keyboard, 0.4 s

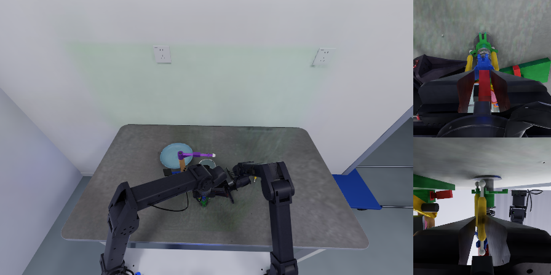R 26 788 393, -93 24 -29, 30 -1 -95, 10. L -11 739 368, -1 95 30, -100 0 -2, 21. Camera 849, 0 71 70, 100 0 0

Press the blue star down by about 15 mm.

R> a1 r1 x7 L> a1
